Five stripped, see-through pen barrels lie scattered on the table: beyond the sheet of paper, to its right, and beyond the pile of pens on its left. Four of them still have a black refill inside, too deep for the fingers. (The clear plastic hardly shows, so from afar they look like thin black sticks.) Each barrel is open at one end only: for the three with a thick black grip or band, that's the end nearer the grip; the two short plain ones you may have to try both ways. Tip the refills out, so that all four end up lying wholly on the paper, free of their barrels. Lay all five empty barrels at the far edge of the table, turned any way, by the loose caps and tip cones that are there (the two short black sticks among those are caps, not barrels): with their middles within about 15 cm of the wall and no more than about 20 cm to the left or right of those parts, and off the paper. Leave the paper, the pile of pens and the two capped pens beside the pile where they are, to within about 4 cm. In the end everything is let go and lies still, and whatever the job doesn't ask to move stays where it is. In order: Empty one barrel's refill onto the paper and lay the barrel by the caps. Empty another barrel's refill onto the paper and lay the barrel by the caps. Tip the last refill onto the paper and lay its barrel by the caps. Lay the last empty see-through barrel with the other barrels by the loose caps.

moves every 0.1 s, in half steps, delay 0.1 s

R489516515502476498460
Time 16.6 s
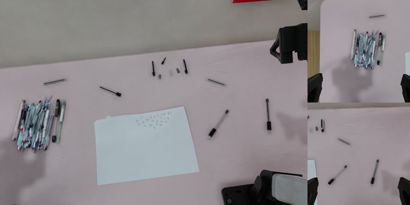C565 R581604330497587549600498509090 L405602304492590544599501515090

R478530531504454496460
R467572548502426494464
R460602560498408494484
R456626565497400492491
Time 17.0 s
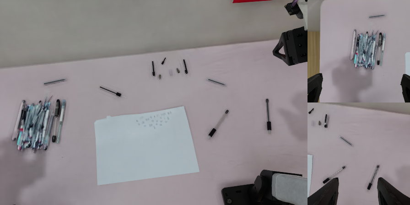C565 R578614335487589545594496535035 L405602304492590544599501515090

R453632569499396492500
R451638571501396490500
R451642571501396490500
R445644569501406492500
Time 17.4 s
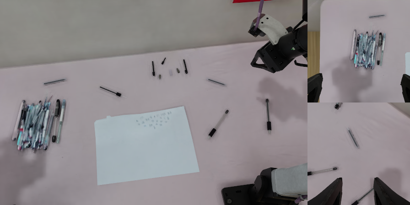C565 R574638345475593528567496574035 L405602304492590544599501515090

R446644565500418494500
R455626549502444500500
R462610538502468502500
R473582512500484506500
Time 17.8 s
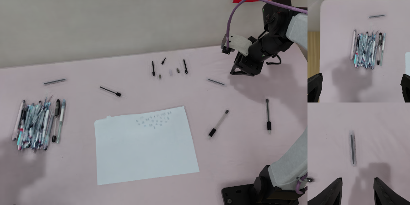C565 R568661354471594517541496591035 L405602304492590544599501515090

R478568493494492506500
R483544485492494505500
R483524487493496508500
R483512487494496506500
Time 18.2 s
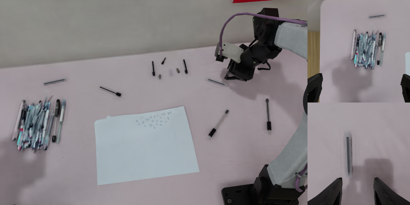C565 R568668354471594516539496592035 L405602304492590544599501515090

R483510485493496508500
R483510481492496507500
R483510479492496507500
R483510479490496505500
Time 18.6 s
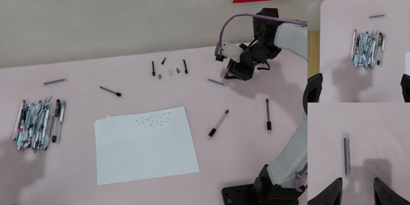C565 R568668355471594518539495592035 L405602304492590544599501515090

R483510479490496505500
R483508481490496505500
R483508481492496505500
R483508483492496505500
R483508483492496505500
R483508481492496505500
R485508481490496505500
R485508481490496505500
R485508481490496505500
R485508483492496505500
R485508483492496505500
R485508483492496505500
R485508483492496505500
R487506483492498505500
R487506483492498505500
R487508483492498505500
R487508483492498505500
R487508483492498505500
R473520486494496506500
R457534489496496506500
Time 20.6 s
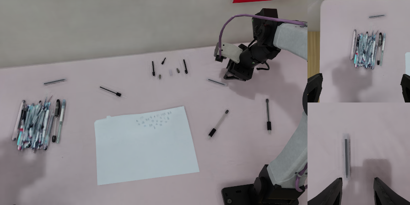C565 R567669355470594517538495592035 L405602304492590544599501515090

R447546485496494506500
R445552482496494504500
R463542488
R480534493
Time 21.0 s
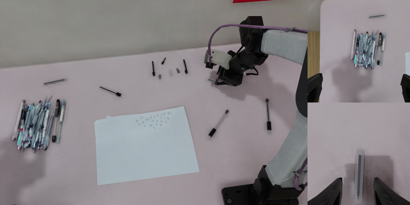C565 R559676351469594513532498595035 L405602304492590544599501515090

R494528494496502502500
R501526490494504502500
R503528482490504499500
R504528476488504499500
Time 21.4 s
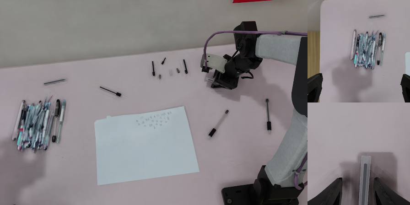C565 R558679351469594513533498595035 L405602304492590544599501515090

R506528474486504497465
R506530472486502497465
R505526478488502497486
R505522482490502497490
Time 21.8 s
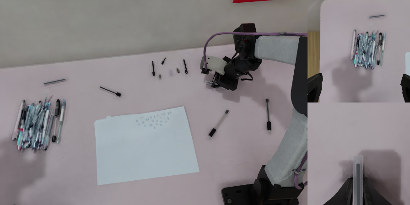C565 R558680350468594511533500594011 L405602304492590544599501515090

R501508490494502500490
R498496496498502502490
R506468502496506502490
R513440509494510502490
R490408495496528500490
R465386478502546500490
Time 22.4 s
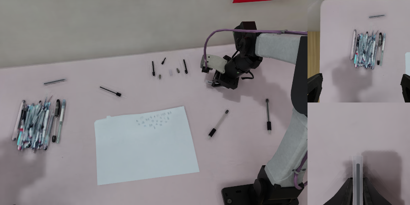C565 R558676351468594511536501593011 L405602304492590544599501515090

R436398438504568500490 L509512517502474500460
R410424408504580502490 L516524531504448500460
R405464392500588502490 L557550554504428496462
R410486398500596502490 L580566567506416494483
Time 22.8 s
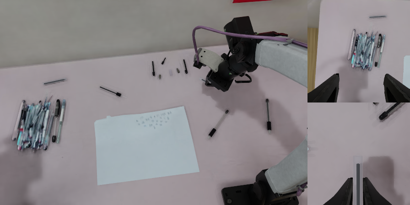C565 R544663336473594520559500581011 L410606307487590541596501527043

R411494416508600505490 L599582577504412494491
R407496424514600507490 L603594579500412494500
R410500438525590518490 L601596577500412496500
R413504450534582526490 L602594573500416496500
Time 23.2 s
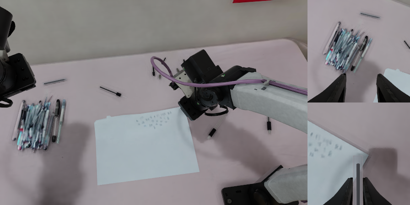C565 R525666317482594527582499557011 L430622318478593529583502556034

R431506480544568531490 L604584573502418496500
R437500508550554533490 L606578571504422498500
R456466533575542547490 L606582565500428500500
R469440542599532556490 L603590557496434502500
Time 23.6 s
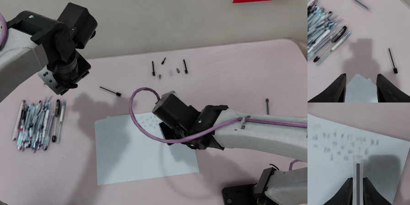C565 R516671309480586548592500539011 L451637331473594520560500580034

R490434523603522555490 L597594554496446502500
R493420518603518557490 L595596552496454502500
R488428523573510543490 L572594539498472502500
R490450527547506523490 L552592525498486504500
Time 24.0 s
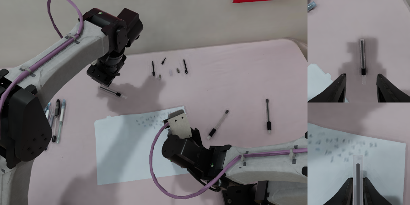C565 R518672306469558576592496540011 L469654344472595516542498591034

R483444541523506514490 L518580499494494506500
R485444547510504505490 L504564496496498504500
R478434563506506504490 L495540492496498506500
R465422572503504508490 L491528483492498507500
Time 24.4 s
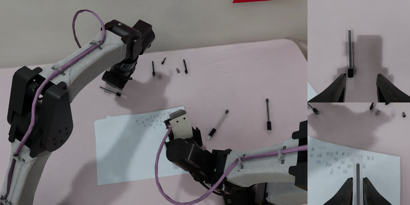C565 R517666312469552580592496538011 L471664345471595514541499591034

R466432566504502506490 L493516486492498505500
R474444558506502506490 L491516485492500505500
R483458543506502504490 L491516485492500507500
R486462537506504506490 L493516486492500507500
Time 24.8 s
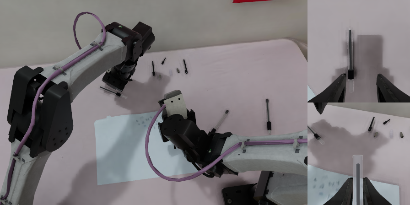C565 R512659321469551580593499537011 L471664345471595514540499592034

R488468527506504506490 L491516485492500507500
R493474520506504504490 L491516485492500507500
R495480516506504504490 L491516485492500507500
R497480514506504504490 L491516485492500507500
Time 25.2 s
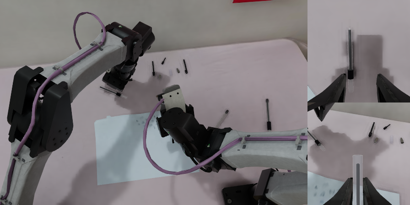C565 R512658322469551580593499537011 L471664345471595514540499592034

R497480514506504504490 L491516485492500507500
R497478516506504504490 L491514485492500505500
R497478516506504506490 L493508488494500506500
R497478516506504506490 L497502492
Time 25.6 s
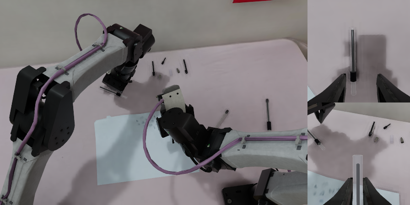C565 R512658322469551580593499537011 L471666344469594512540502592034

R497478516506506506490 L496500494
R495478514506506506490 L496500494
R495478514506506506490 L498498496
R495476516506506506490 L498498496
R495476516508506507490 L498498496
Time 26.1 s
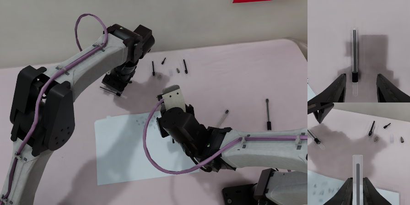C565 R512658322469552580593498537011 L470666343469594511540502592034

R495476516508506507490
R495476516508506507490
R495476516508506507490
R495474516508506507490
R495474516508506507490
R495474516508506507490
R495474516508506507490
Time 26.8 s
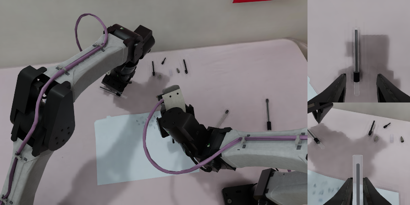C565 R512658322469552580593498537011 L470666343469594510540503592034

R495474516508506507490
R495476514508506507490
R499482512506504506490
R499488508504504504490
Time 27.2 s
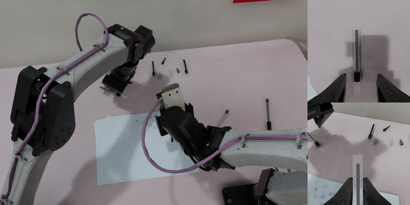C565 R511656323469550581593499536011 L470665343468594510540503592034

R499490508
R500490506
R500490506
R525516482486518495490
R549540459469534486490
R559544430451550481490
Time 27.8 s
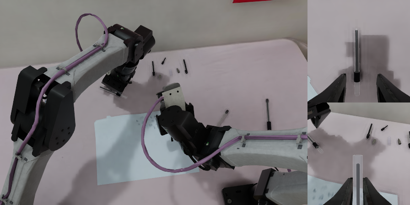C565 R513658322475554580595499531011 L470665343468594511540503592034

R560540406439560478490
R553534397431564484490
R555542393427568483490
R555556389421566487490
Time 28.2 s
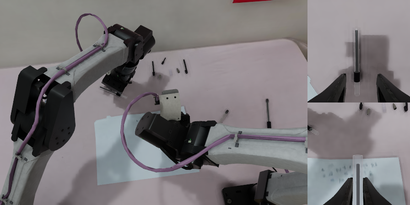C565 R512660311493576565600503507011 L470665343468594511540503592034

R547556385420564491490
R539548396426558497490
R528542406434550502490
R525540415440536500490
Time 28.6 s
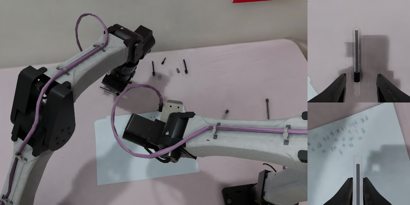C565 R513666298504593536598504480011 L470665343468594511540503592034

R525540421444524498490
R524520437423508507490
R525500450403498516490
R526480474396498521490
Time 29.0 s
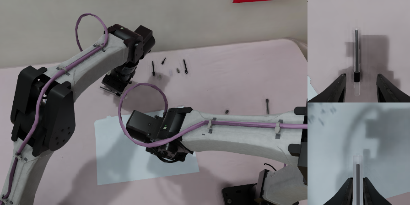C565 R515670291500600505595502469011 L470665343468594511540503592034

R517468481398496524490
R512474469425496515490
R511478457447500507490
R508472434470500498490
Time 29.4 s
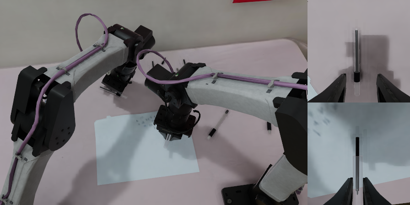C565 R516667295488596473594502465011 L470665343468594511540503592034

R503464428480502493490
R495456420489502491490
R492448413494504494490
R493450417494504496490
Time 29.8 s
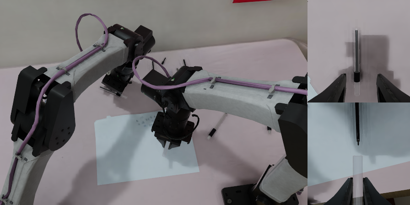C565 R513663286489595470595500468011 L470665343468594511540503592034

R501458426492504493490
R512474441489504491490
R515482453489502491490
R516484465490502493490
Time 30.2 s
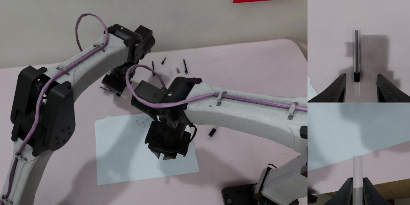C565 R510659279489595471595501468011 L470665343468594511540503592034

R518486471490502495490
R518486473490502495490
R518488475490502493490
R520490475490502493490
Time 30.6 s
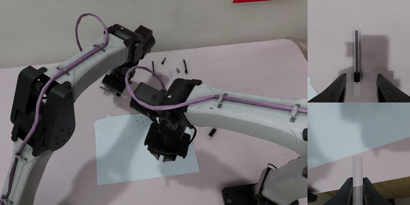C565 R510659279489595471595501468011 L470665343468594511540503592034

R520490475490500493490
R518490475490500493490
R518490475490500493490
R518490477492500495490
R518490477492500495490
R518490477492500495490
R518490477492500495490
R518490477492500495490
R517492479492500493490
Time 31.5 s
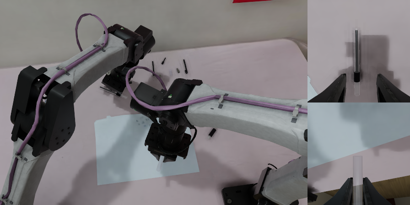C565 R510658278489595470595501468011 L470665343468594511540503592034

R515498483492500493490
R513502489494500494490
R508504493
R506504494
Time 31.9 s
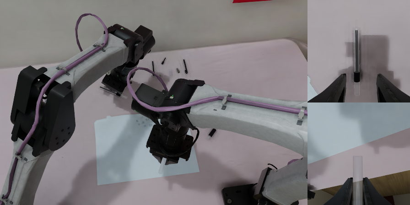C565 R511657276490594468595499468011 L470665343468594511540503592034

R504504494
R504504494
R504504494
R504504496
R504504496
R504504496
R504504496
R521500523506490494490 L500514504502500498500
R535494550517480491490 L497526508504500496500
R547494603533468488490 L492538503
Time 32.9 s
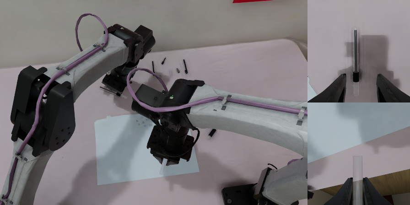C565 R513657276493594468596498471011 L471666344469594512540502592034

R550494650545462489490 L486544499
R553502678551460489490 L490534499500500500500
R554512684553458489490 L494524502
R554516684553456489490 L492522499498500500500
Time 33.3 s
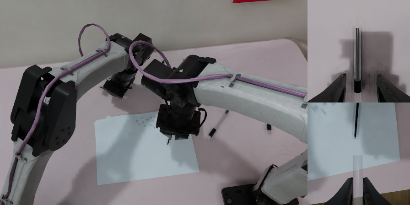C565 R521655299498599488598500483011 L470672343469594512540502592034

R546516689555456493490 L489530491
R542516695556458498490 L487534485492500501500
R539516699556460500490 L487538481488500503500
R539520699554462499490 L487536481488500503465
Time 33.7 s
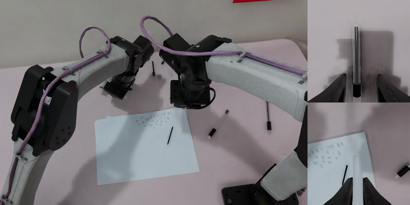C565 R530658324500600509600500498011 L470675342468594511540503591034

R539520701554464501490 L489536481488500501465
R540528693550468501490 L487526481488500501486
R542530685546472503490 L487522483490500501490
R536538663536480502490 L487504489494500502490
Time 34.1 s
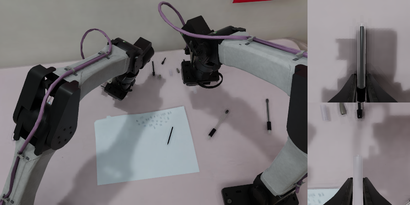C565 R539665348497597526599500510011 L470676342468594511540503591011

R531544642526488502490 L488486495498500502490
R515546605520494501490 L488464493
R505548572516496501490 L489440491496502502490
R501540546512498501490 L502408472498512500490
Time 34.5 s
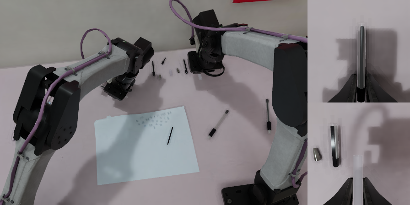C565 R544673362497595531599499512011 L469675342467594510540505591011

R502536534510498501490 L515380455504522496490
R503536520504498500490 L528386414506538494490
R505538508500498498490 L544404383508554493490
R510542499496498498490 L549446365508560497490
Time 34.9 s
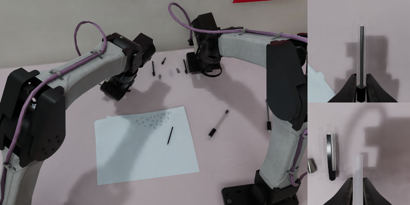C565 R543676364497595532599499513011 L472661331470594515553504585011

R512544493494498498490 L548478371510562497490
R510536497496500498515 L541504390520554505490
R510528503498500498515 L534514408529548510490
R510486505504500498513 L518520441535532514490
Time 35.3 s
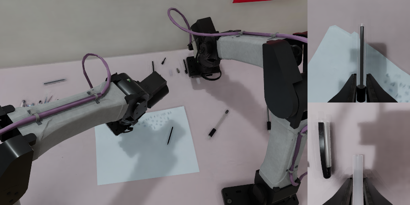C565 R544679361498596529599498514024 L479662308472592526577505564011

R508448501508500501500 L502522466539520515490
R523412477510504501500 L488490493562506528490
R539380458512506501500 L482458505586496542490
R574398439514512501509 L498442502593500546490
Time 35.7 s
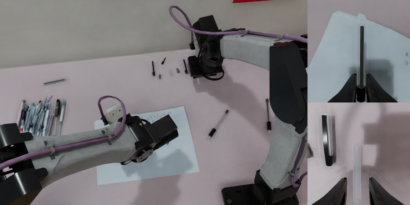C565 R545670357497595530599499514024 L480664301464580549583503556011

R605436427512520501509 L503446492589502550490
R632482412504524500505 L496456506564504538490
R636500411502522498500 L491460517540504525490
R630500416504518498500 L475446542517504513490
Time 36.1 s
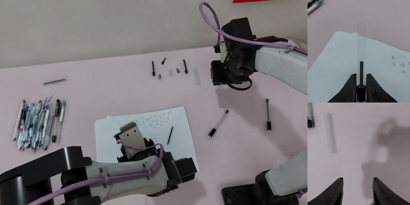C565 R564663341501595531600499500033 L484662297454551572585502553011

R625498420508514499500 L468436562505504508490
R621502428510510499500 L455428579500502504490
R617508429508508499500 L448420585500504500490
R602514446510504499500 L451430575502504500490
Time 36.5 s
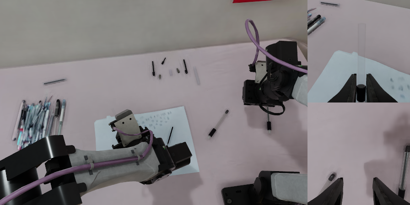C565 R585663325505595532599499487033 L479654308452551572584502554011

R589518460510502497500 L454444563
R556528478508500497500 L465460544504502504490
R533534492506498496500 L470468528
R515522509508496497500 L481474517
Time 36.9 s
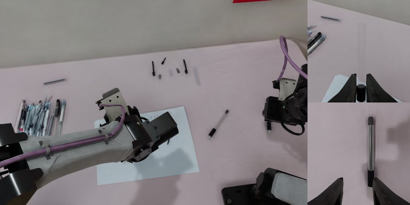C565 R596668316506595530598499482033 L473649316452551571584502554011

R513510517510496497500 L485476509
R513502521510498497500 L486478505
R513502519508498499500 L486478503
R511502515506498498500 L484478503
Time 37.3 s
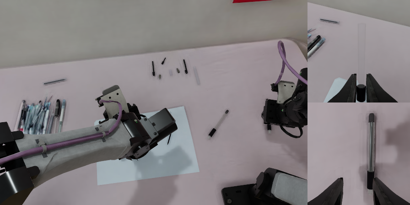C565 R596669317506595531599499483033 L473648317453551572585503553011

R511502513506500498500 L484478503506498498490
R509502515506500498500 L484478503506498498490
R509500515506500498500 L484480503506498498490
R511500515506500498500 L484480503506498498490
